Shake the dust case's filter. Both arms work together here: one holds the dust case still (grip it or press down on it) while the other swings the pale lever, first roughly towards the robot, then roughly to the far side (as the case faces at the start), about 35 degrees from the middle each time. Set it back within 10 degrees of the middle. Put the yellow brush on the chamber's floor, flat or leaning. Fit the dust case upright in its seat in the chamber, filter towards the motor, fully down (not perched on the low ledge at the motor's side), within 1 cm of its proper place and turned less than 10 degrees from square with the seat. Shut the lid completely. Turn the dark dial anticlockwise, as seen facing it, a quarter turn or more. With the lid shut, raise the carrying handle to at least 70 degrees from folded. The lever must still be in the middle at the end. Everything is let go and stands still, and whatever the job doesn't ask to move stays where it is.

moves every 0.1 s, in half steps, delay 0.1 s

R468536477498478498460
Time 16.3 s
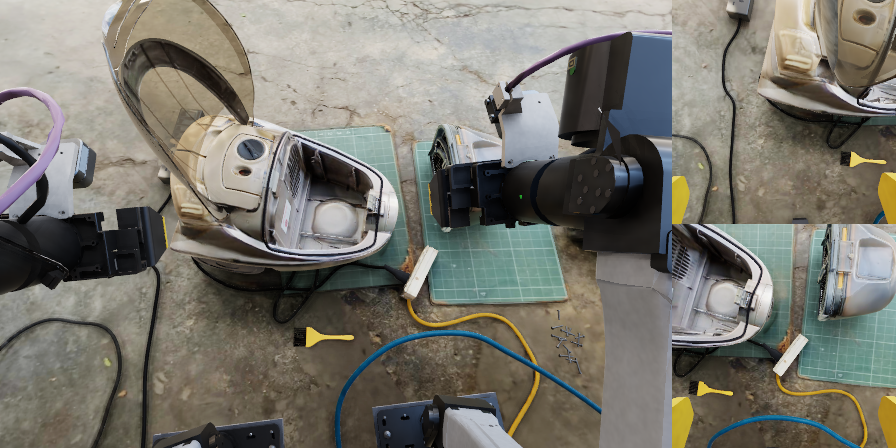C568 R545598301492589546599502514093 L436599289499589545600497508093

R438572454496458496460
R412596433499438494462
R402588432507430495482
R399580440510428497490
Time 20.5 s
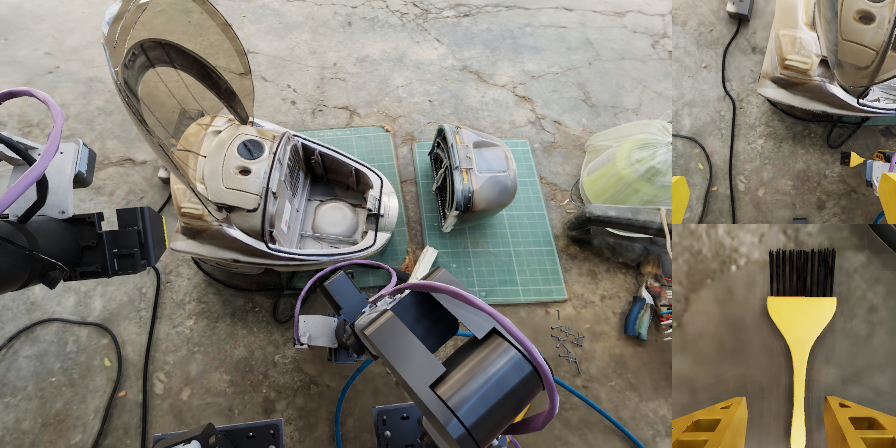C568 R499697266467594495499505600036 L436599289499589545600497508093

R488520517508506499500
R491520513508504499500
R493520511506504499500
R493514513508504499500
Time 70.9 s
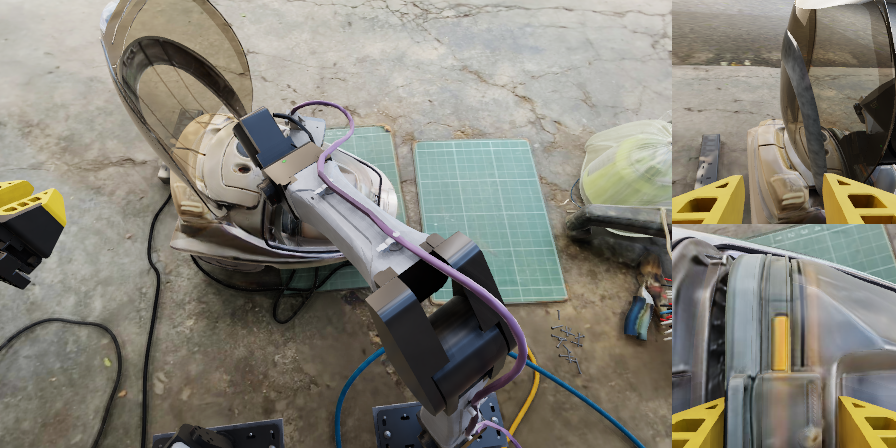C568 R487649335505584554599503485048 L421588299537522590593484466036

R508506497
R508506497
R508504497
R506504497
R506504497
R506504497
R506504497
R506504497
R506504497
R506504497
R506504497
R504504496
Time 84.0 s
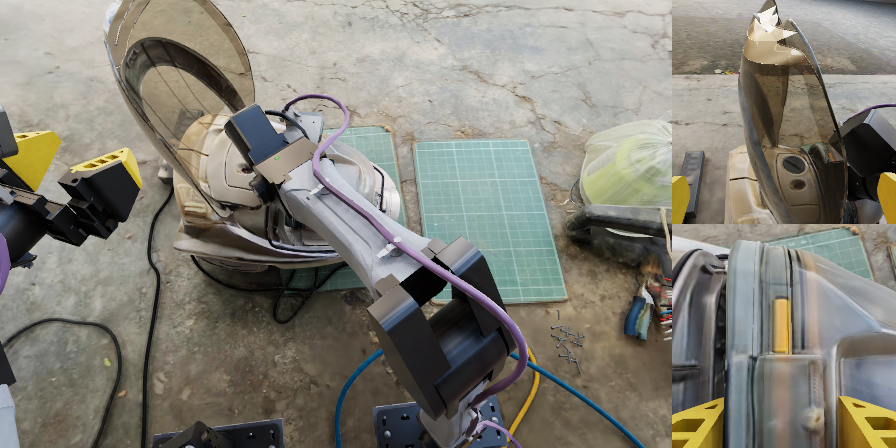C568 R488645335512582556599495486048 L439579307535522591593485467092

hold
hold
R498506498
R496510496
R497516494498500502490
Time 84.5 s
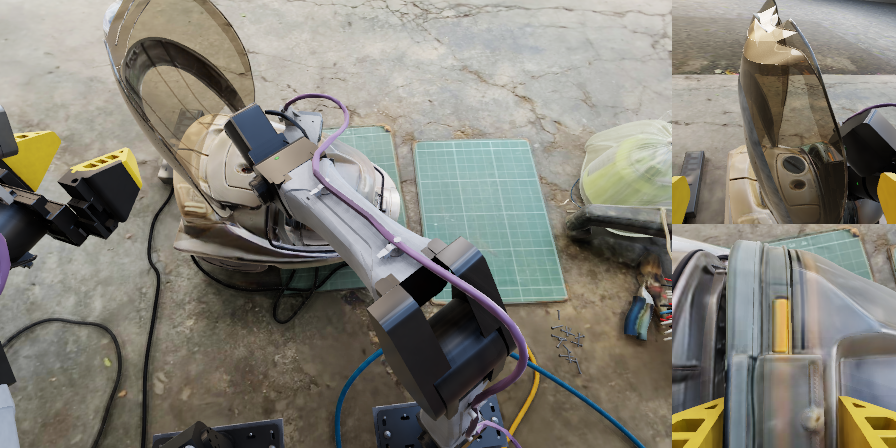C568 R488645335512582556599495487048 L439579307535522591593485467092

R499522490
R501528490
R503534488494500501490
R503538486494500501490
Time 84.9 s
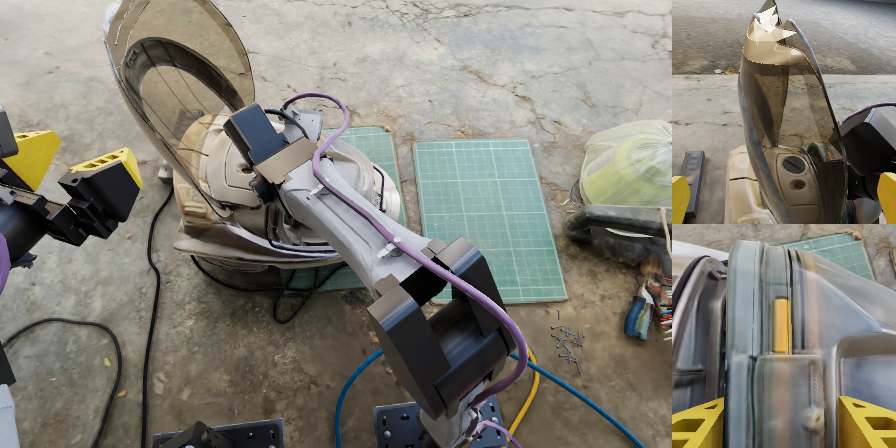C568 R488645336511581557599496487048 L439579307535522591593485467092

R503540486494502501490
R503542486494500501490
R503542488494502501490
R503544486492502499490
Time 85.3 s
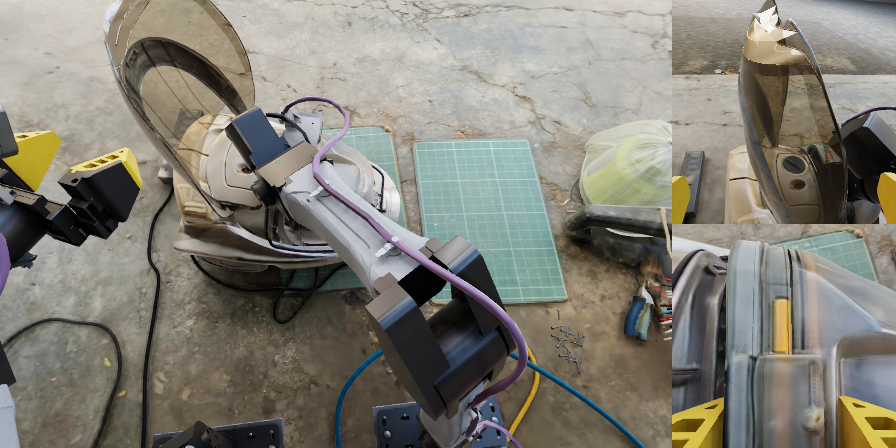C568 R488647335511581557599496487048 L439579307535522591593485467092

R503544488492500499490
R503542488492502499490
R503542488492502499490
R503540486492502499490
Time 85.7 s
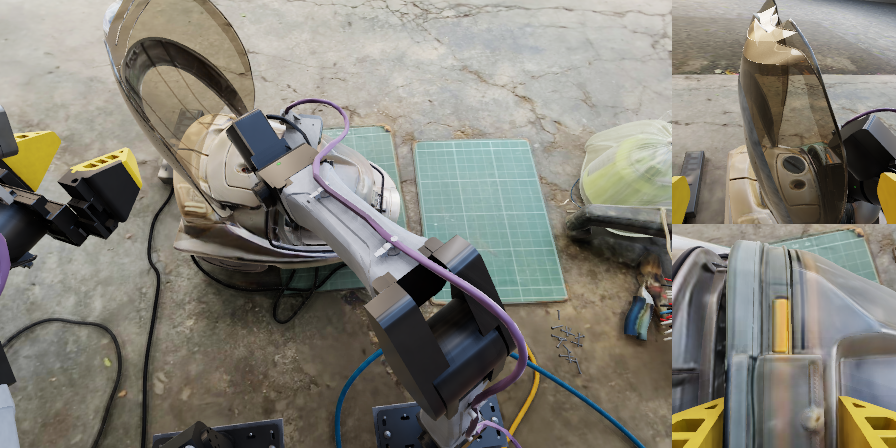C568 R488647335511581558599496487048 L439579307535522591593485467092

R503540488492502499490
R503542486492502499490
R503538488492502499490
R503526488494502501490
R503516490
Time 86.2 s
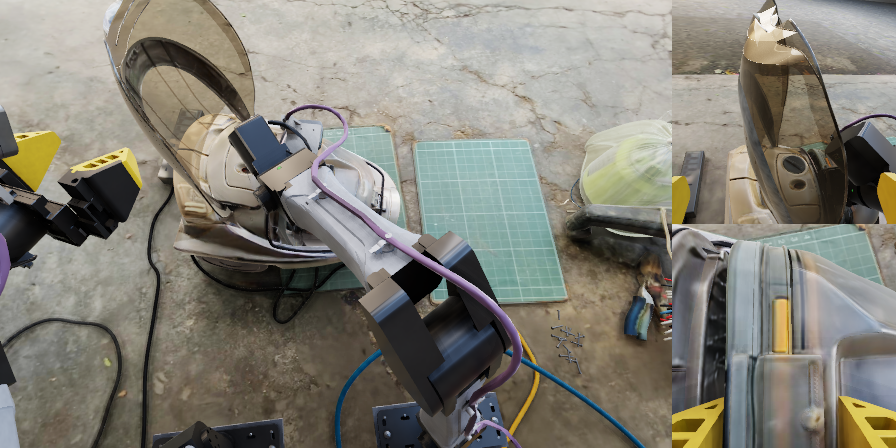C568 R488650335512581557599495487048 L439579307535522591593485467092

R501516490
R501516490
R500500500500500500490
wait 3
R500500500500500500514
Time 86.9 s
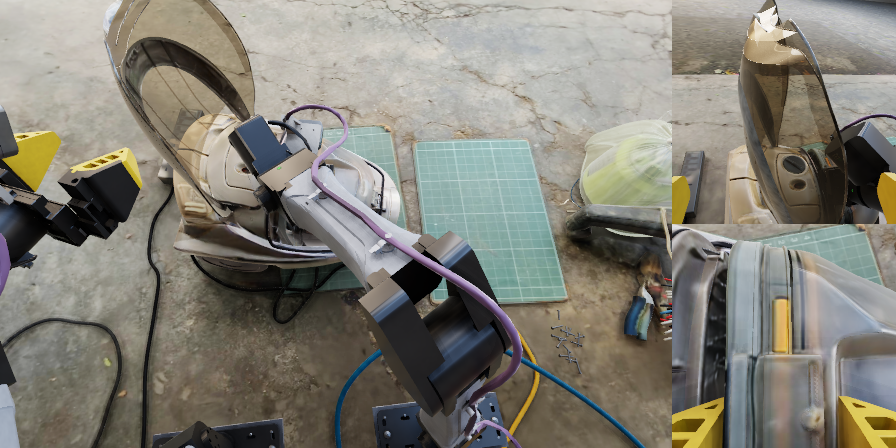C568 R488650335512581557599495487048 L439579307535522591593485467092

R500500500500500500510
R500500500500500500508
R494504495
R497506494
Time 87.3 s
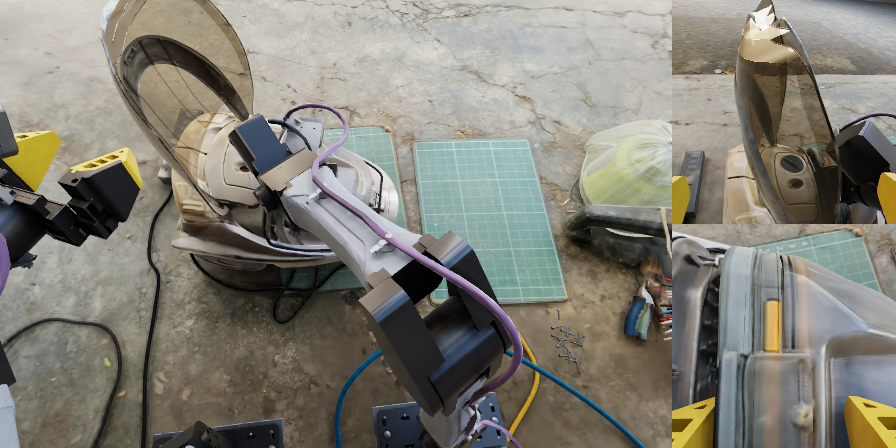C568 R488650336512580558599495486057 L439579307535522591593485467092

R499506494
R499506494
R499506494
R499506494
R499506494
R501504494
R501506494
R501504494
R501504494
R501504494
R501504494
R501504494
R501504494
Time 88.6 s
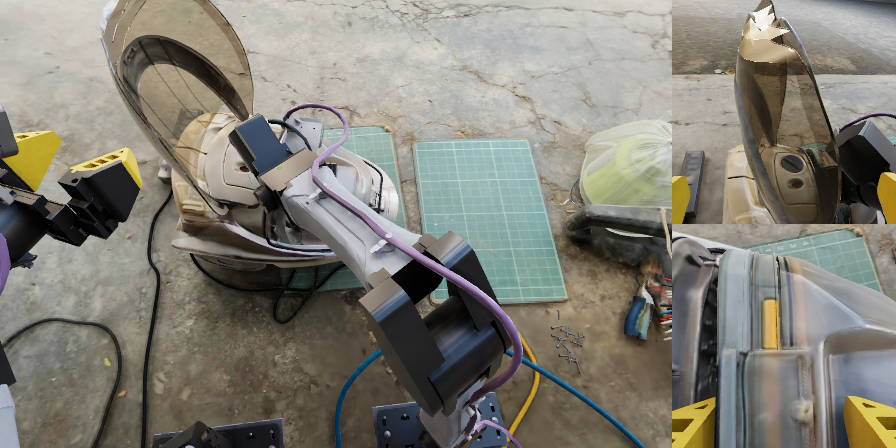C568 R488650336512580558599495486057 L439579307535522591593485467092

R503504494
R503504494
R503504494
R503494494
R503484494
R503472494
R502458496
R504438496
R504420496
R512402481500502500500
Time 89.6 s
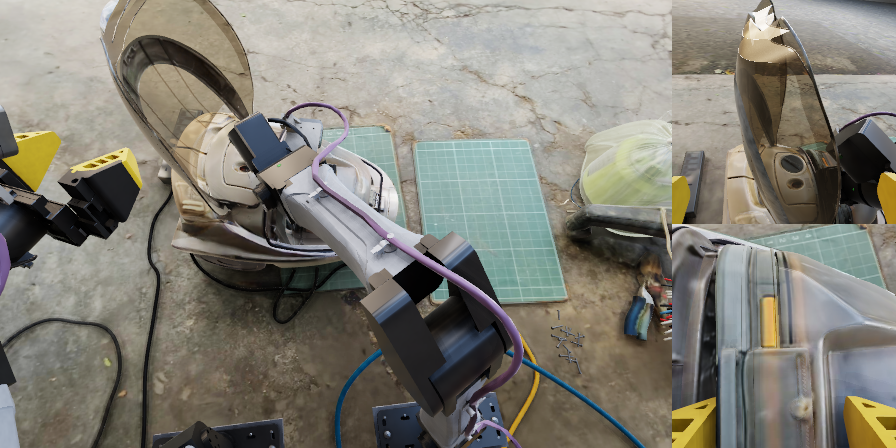C568 R488649334511583555599495488056 L439579307535522591593485467092

R522390464500502502500
R530382441498504504500
R533380425496504504500
R536384415494506501500
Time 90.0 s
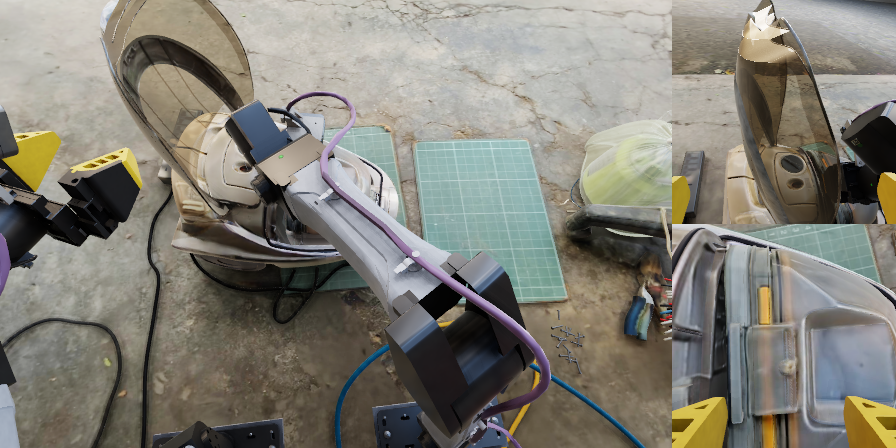C568 R489640329509585551599497488057 L439579307535522591593485467092

R531394413492504503500
R518420437494502503500
R513442465
R507460487
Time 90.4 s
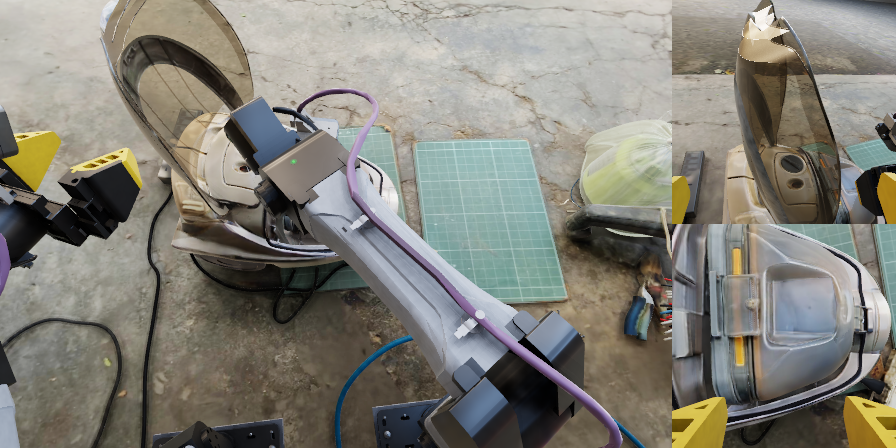C568 R493629317508589546599498488057 L439579307535522591593485467092

R504466496506502501500
R502464502508504501500
R502462502510502501500
R502464504510502501500
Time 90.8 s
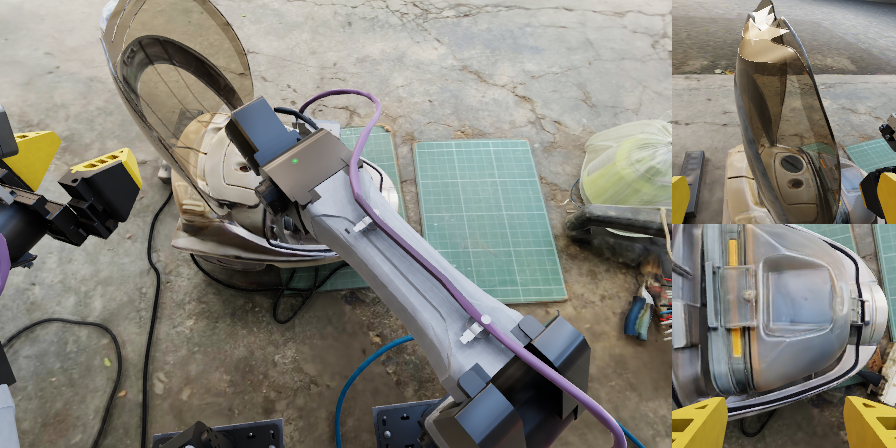C568 R494628316508589544599498487057 L439579307535522591593485467092

R502472504508502499500
R504480504506502499500
R506490505
R506498503
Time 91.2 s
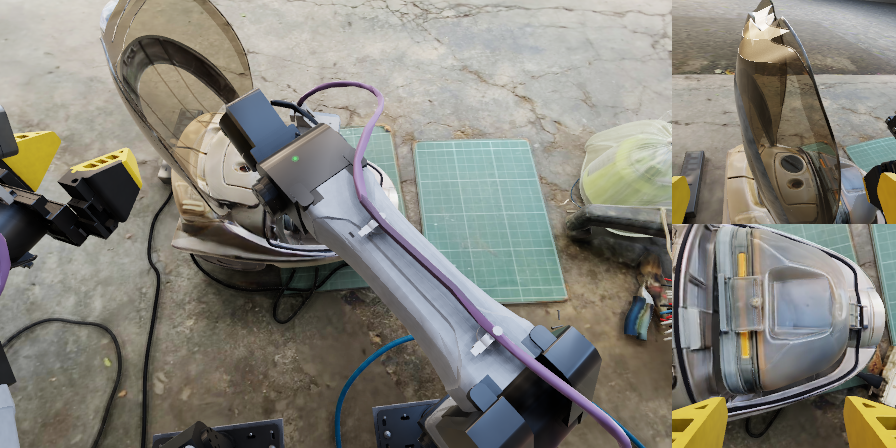C568 R493624316507588547599499487057 L439579307535522591593485467092

hold
hold
hold
hold
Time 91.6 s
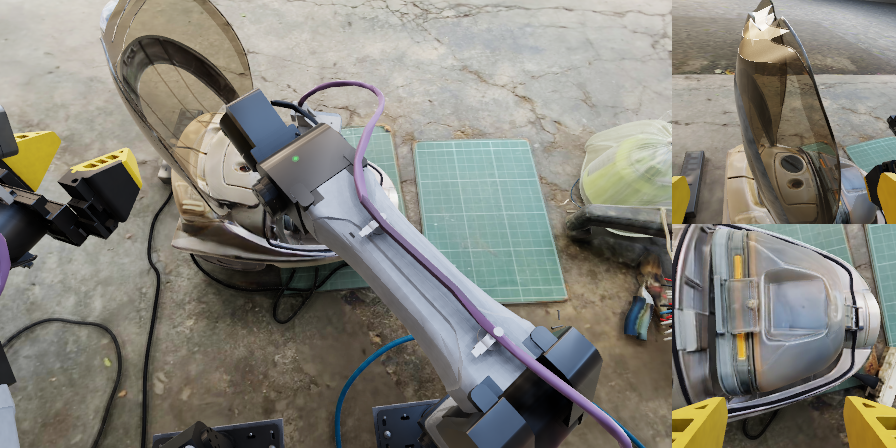C568 R494624316508588547599498487056 L439579307535522591593485467092

hold
R545502492495514506536 L505506527
R588502486489526513536 L511512551
R625504478484538519519 L515514570
R639512473480542522500 L507514577
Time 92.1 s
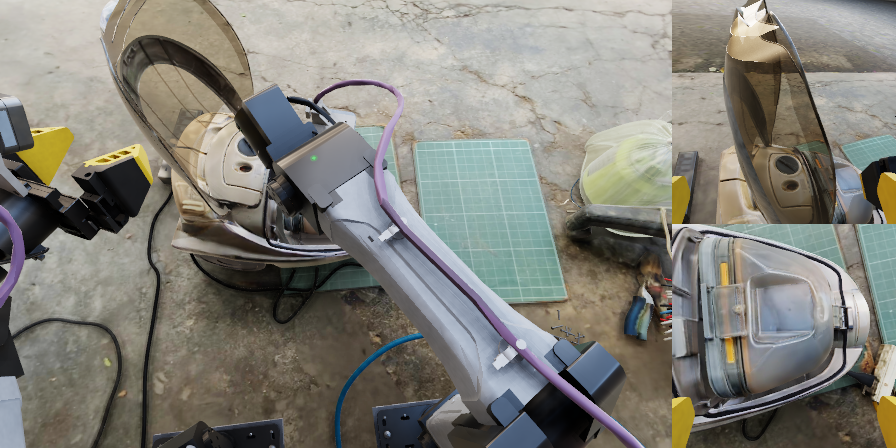C568 R501622316509588547598501480092 L442581310538524589592483465092

R626524468475542526500 L503506573506494503500
R612532467471540527500 L503496569508492503500
R591538475471542531500 L508490561510492505500
R576542479469544533500 L511486555511494509500
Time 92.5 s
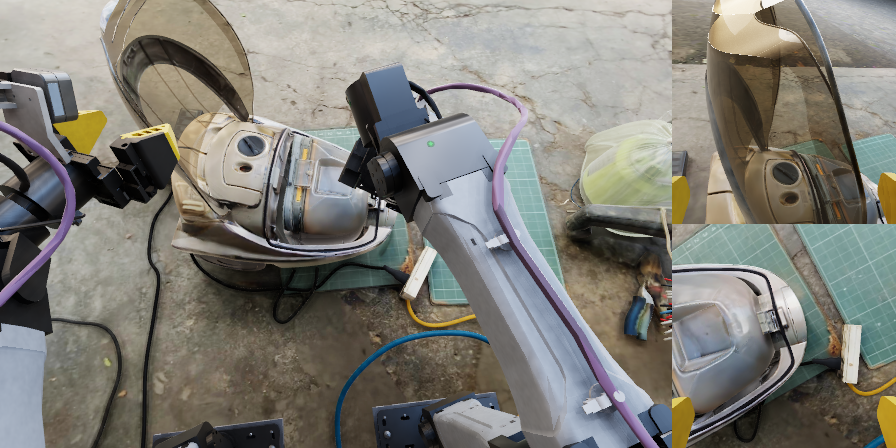C568 R524620314511591539589509455092 L445586320539527588592481465092

R558548484468546537500 L516476540515494513500
R549548489468548539500 L519470528516494518500
R543550496468552541500 L531466515518494526500
R542550502468554541500 L539466508519496532500
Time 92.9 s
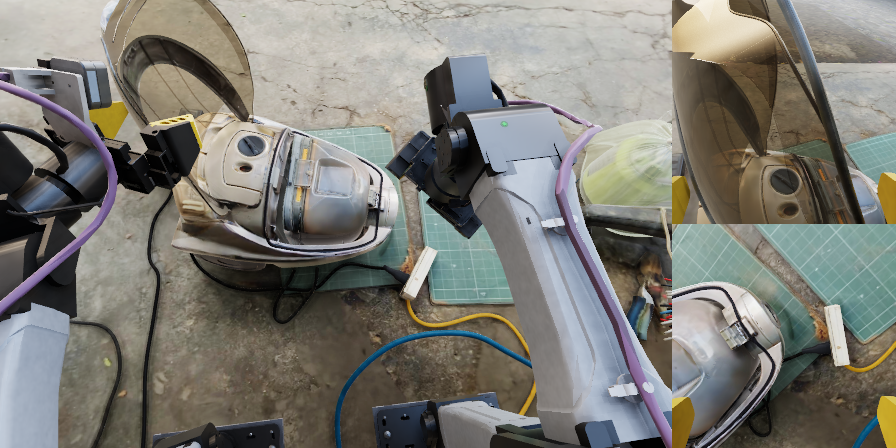C568 R538623312506596528572515432092 L449588324536529589593485467092

R540548504470556541500 L560464498521500536500
R542544504470556541500 L575466491520504540500
R542544504470556543500 L584476486520504546500
R542544502470556543500 L584488486517500550500
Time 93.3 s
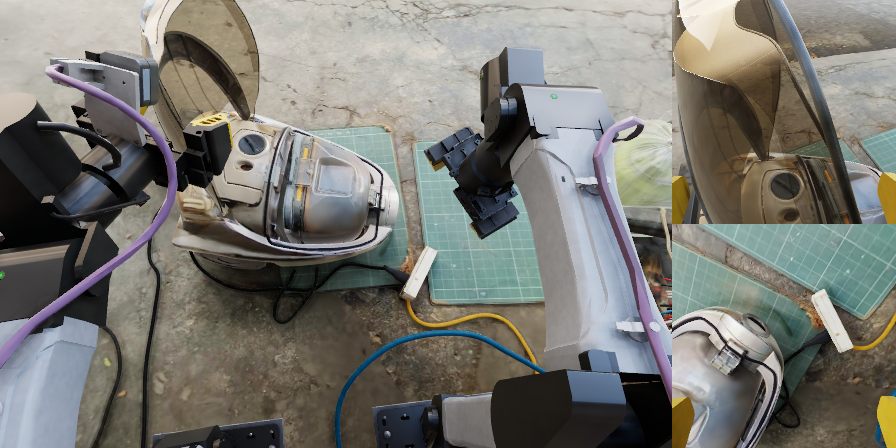C568 R548627314498598517546516413092 L459587324532531590594501466093

R540546500469558545500 L582500486521498554500
R538544500469558545500 L577506489522496558500
R538544500469558545500 L567510492528494559500
R538542500469560547500 L559508498534492560500
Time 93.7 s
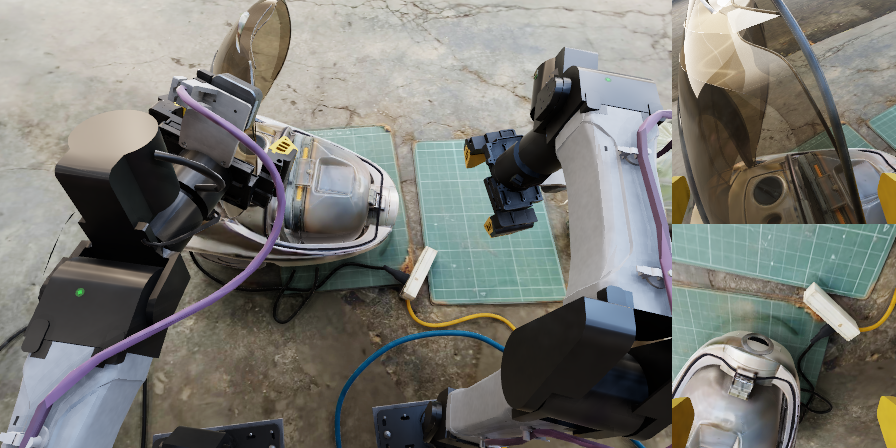C568 R558631316487599510516512402092 L477590321530534589588527461093

R518536496474542538500 L554506501539492558500
R497528494481526530500 L554504503541490558500
R481520492486512523500 L554506503539490556500
R478518494488506521500 L556514507535490554500
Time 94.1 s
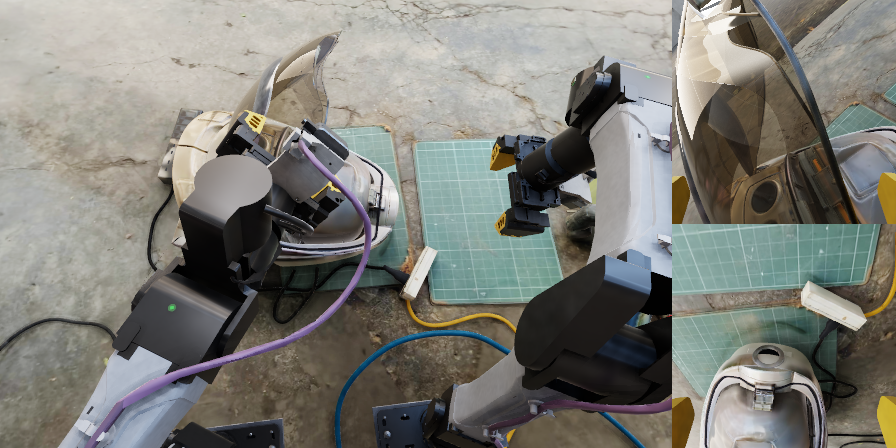C568 R565633316479597508495507400092 L491598317524533591573556460093

R480518494488504519500 L555534511531488553500
R482520496488502517500 L555546511529488553500
R486520495490502515500 L551556509529488555500
R490514495493502509500 L550556507529488553500
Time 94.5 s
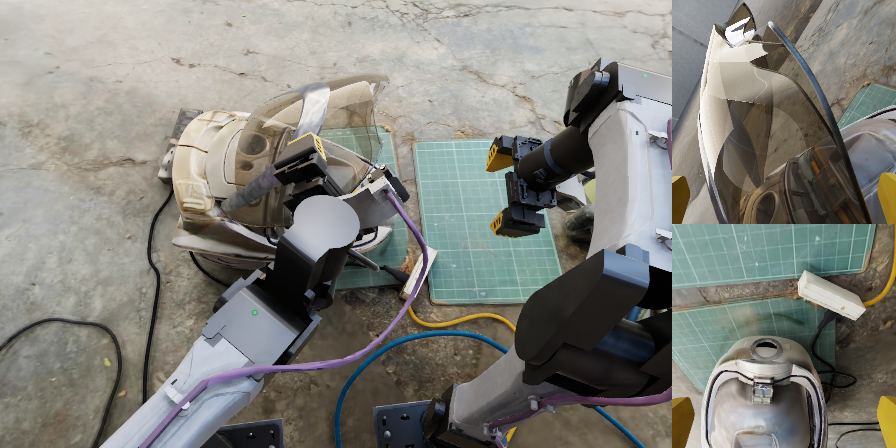C568 R563634316474596505493503400092 L503610316518532593551578464093

R494506497497502506500 L541554508529488551500
R496502498 L535552509532488547500
R498504498 L527550511532490545500
R500504498 L525550510532490541500
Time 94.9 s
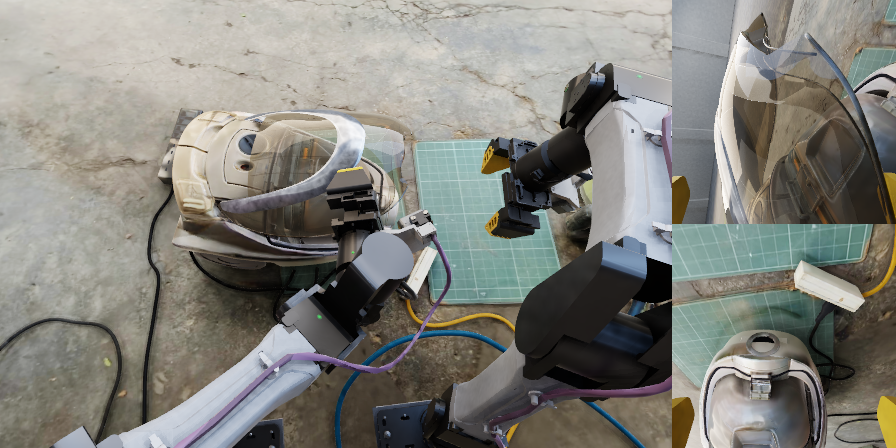C568 R562635316471596504493502400092 L512627314510531594522592467093

R502504498 L519542512531492537500
R502504498 L515536512531492531500
R502504498 L507526511528492525500
R502504498 L505520509528492521500
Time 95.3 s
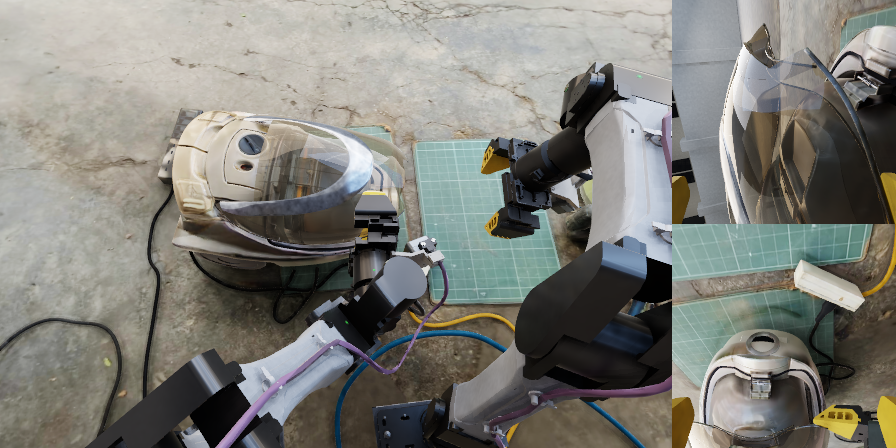C568 R562635316471596504493502400092 L515643314504528596496596472093

R502504498 L503516508526494519500
L501516506525494516500
L497512506517494514500
L498508504511494509500
